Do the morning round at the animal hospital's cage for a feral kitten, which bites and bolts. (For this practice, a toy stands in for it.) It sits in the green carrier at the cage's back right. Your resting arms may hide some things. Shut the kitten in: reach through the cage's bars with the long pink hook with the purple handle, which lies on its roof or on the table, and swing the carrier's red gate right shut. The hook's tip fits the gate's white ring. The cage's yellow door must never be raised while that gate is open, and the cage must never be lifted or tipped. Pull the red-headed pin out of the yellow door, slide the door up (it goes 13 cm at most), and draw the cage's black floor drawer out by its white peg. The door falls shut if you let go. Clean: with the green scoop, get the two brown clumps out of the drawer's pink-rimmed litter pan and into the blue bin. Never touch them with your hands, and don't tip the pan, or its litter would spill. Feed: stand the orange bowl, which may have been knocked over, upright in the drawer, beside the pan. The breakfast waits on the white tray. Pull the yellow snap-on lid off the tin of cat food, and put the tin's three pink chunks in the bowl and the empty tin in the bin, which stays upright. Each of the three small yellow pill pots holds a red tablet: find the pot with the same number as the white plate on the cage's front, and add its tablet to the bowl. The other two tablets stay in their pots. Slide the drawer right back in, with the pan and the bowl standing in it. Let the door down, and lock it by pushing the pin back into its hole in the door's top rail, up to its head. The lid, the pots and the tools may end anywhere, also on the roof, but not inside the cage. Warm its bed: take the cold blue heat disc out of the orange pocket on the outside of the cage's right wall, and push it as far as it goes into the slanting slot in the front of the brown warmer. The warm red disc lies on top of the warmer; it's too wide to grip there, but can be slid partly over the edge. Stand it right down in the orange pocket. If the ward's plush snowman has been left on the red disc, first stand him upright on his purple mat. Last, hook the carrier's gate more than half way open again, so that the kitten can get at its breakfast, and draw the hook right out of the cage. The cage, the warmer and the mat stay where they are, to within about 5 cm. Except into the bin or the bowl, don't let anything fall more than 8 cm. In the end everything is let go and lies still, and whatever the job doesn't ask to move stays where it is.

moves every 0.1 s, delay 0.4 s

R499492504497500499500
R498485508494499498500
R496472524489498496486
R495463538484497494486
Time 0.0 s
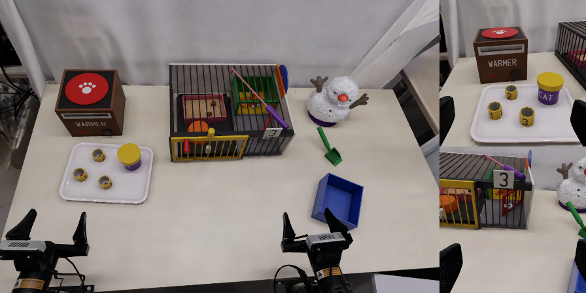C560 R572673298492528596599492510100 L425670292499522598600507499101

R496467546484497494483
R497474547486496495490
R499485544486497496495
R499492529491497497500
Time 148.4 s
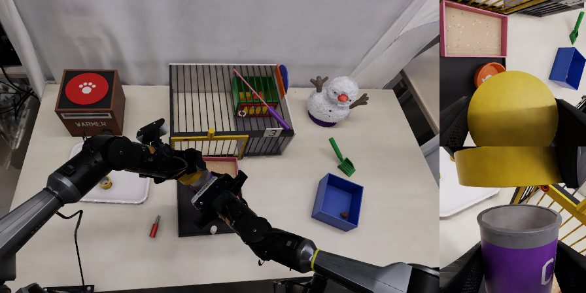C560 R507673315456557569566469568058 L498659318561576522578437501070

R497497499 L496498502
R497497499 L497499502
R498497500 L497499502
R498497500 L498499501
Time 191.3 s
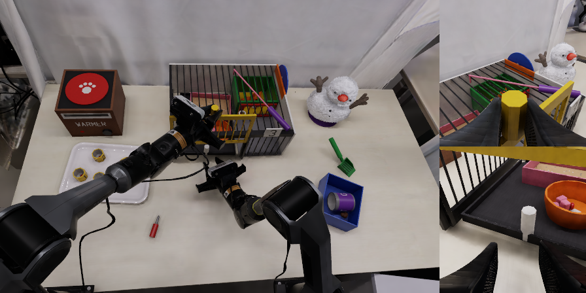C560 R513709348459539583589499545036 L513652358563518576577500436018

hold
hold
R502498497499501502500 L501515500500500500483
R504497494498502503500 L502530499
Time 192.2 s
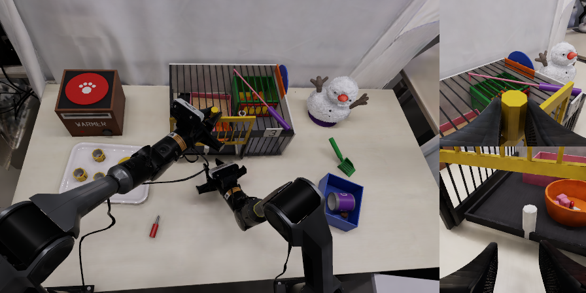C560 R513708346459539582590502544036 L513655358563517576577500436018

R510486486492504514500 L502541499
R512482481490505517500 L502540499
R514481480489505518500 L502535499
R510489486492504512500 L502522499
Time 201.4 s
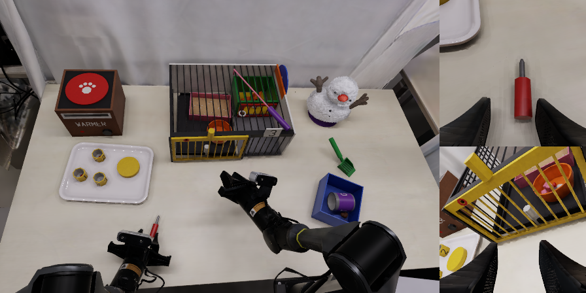C560 R525689329454539580579558518036 L470716292514565575598503479039

L505499504
L505499503
L505499503500499497462
L505499502500499497462
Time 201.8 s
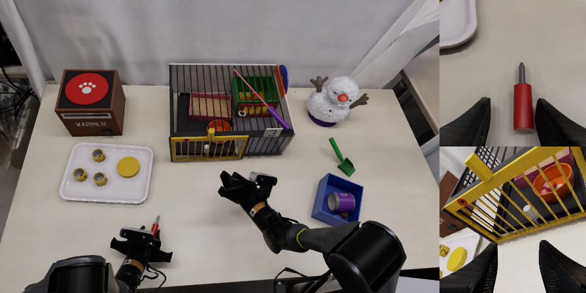C560 R525689329454539580579558518036 L471718294515564575598503479039

L504499502500499498476
L502499501500499499485
L501499501500499500486
L500500500500500500486
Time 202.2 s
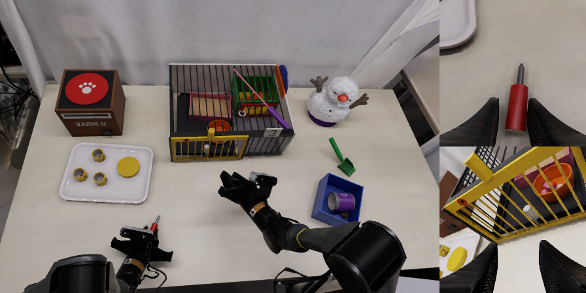C560 R525689329454539580579558518036 L471718295515564575598502479020

L500485500
L500470500
L499474499
L498487499
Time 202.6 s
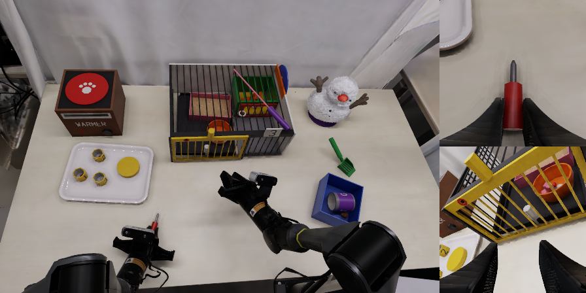C560 R525689329454539580579558518036 L472718295516564575598500479015

L499497498
L500500498
hold
L501500498
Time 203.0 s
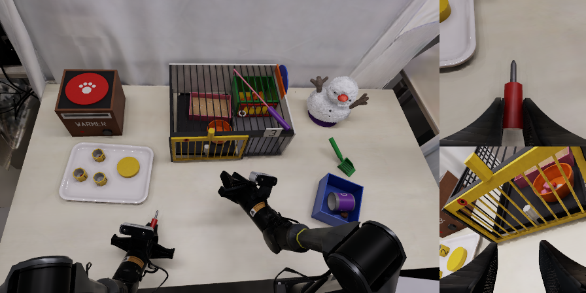C560 R525689329454539580579558518036 L472711295516563576598500479015

hold
hold
hold
hold
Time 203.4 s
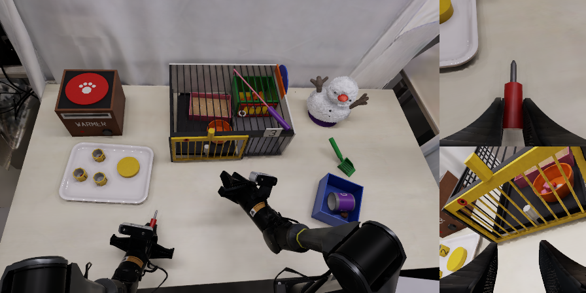C560 R525689329454539580579558518036 L472710295515563576598500480015

L503499502499501497490
L507499504499501494490
L515502506494504490490
L522505507490506487490
L525505508486507485490
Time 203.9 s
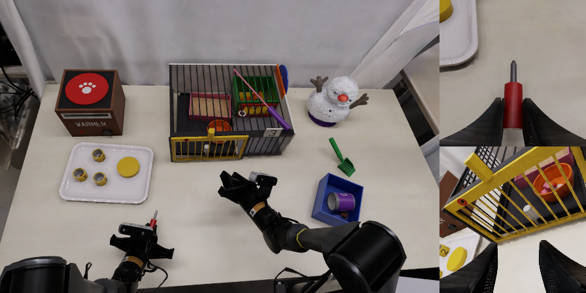C560 R525689329454539580579558518036 L472710295516564575598500480015

L528504507484508485490
L528498511483507485490
L527493514482506486490
L522483524480502490490
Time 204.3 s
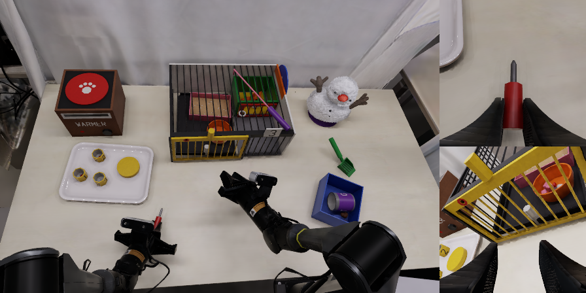C560 R525689329454539580579558518036 L476711297525566571597488477015

L518474532479499495490
L509472537484495505490
L501473537489492514490
L496479533496490520490
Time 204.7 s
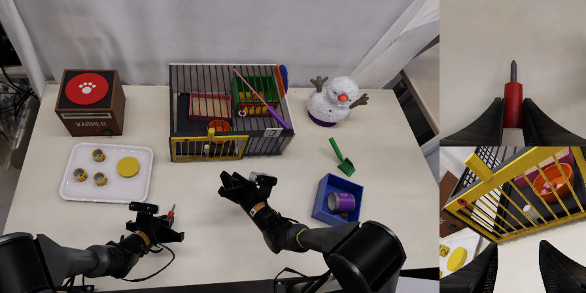C560 R525689329454539580579558518036 L485710302540573555591467476015

L494481531502487521490
L496484531508486521490
L499486528511487519490
L504484526514488516490
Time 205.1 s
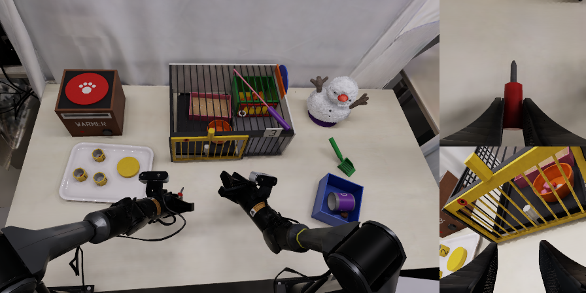C560 R525689329454539580579558518036 L489701314537582543593466486016

L507482526517488514490
L512479524520490510490
L516477523522491508490
L511483521516493505490
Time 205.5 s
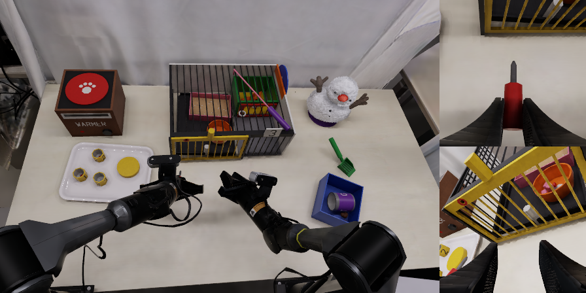C560 R525689329454539580579558518036 L489694324513584553599486498016

L505490518510496503490
L500496514505498502490
L498499513503498502490
L497499513502498502490
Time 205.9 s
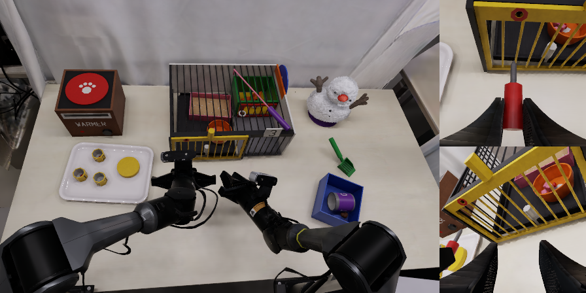C560 R525689329454539580579558518036 L494688331499572569600496506016

L497499513502498502490
L496499513502498502490
L496500511502499502490
L496500508502499503490
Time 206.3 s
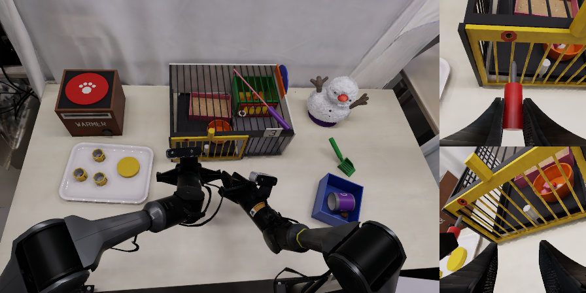C560 R525689329454539580579558518036 L496686335497569573600497507016

L497500505502499503490
L498500504
L498500504
L498500503
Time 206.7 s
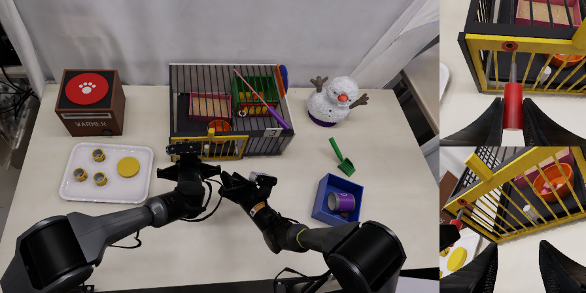C560 R525689329454539580579558518036 L496686338496568573600496509016

L498500502
L499500501
hold
hold
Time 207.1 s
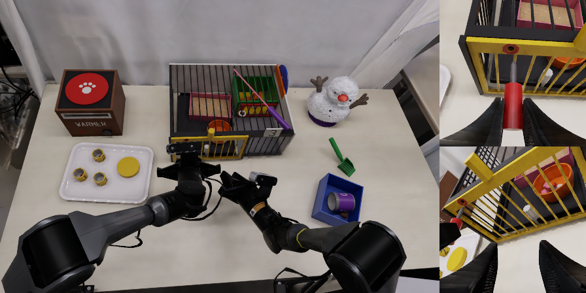C560 R525689329454539580579558518036 L495686338495567574600497509016

hold
hold
L499500502
L499499503500501500490
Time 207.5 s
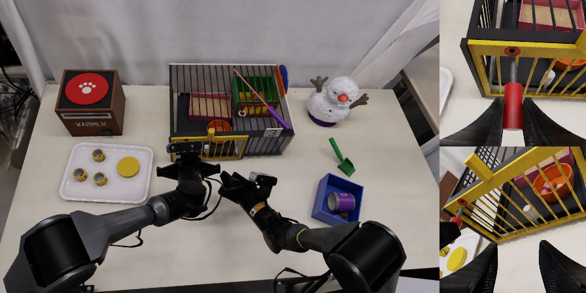C560 R525689329454539580579558518036 L495686339493567574600499510016

L499498504
L498498506
L499498505
L501499503
L502499501
L502499500
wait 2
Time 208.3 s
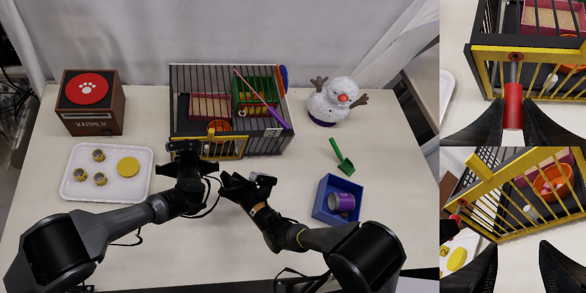C560 R525689329454539580579558518036 L494685340493566574600500510016

hold
hold
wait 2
L499499500
L499499501
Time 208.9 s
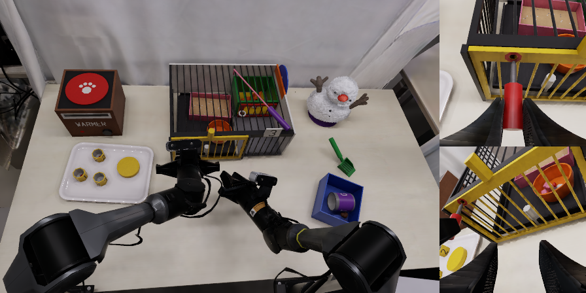C560 R525689329454539580579558518036 L494685340494567574600499509016

L498499501
hold
L499499501
L499500502
L499500503
L500500503
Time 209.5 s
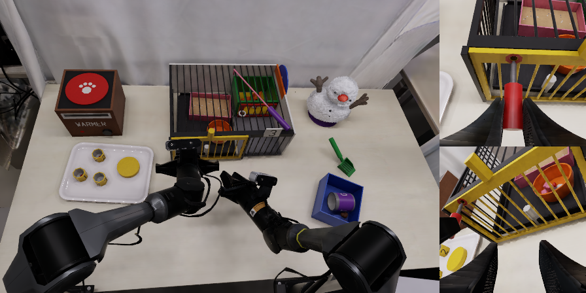C560 R525689329454539580579558518036 L494685341494567574600499509016

L500500504
L501500505
L501500504
L500501503
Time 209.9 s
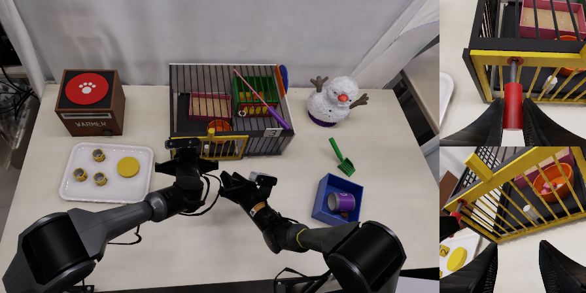C560 R525689329454539580579558518036 L494685341494567574600499509016

L500501502
L500501502
L500501502
L500501502
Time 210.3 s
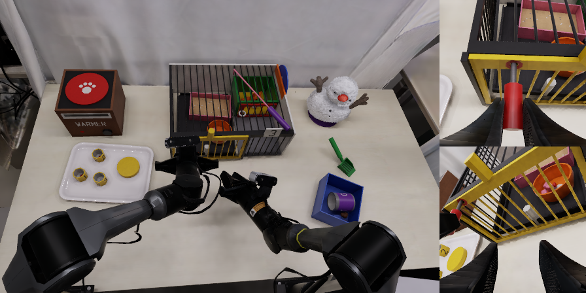C560 R525689329454539580579558518036 L494685342495567574600499508016

hold
hold
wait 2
L499501502
L499501504
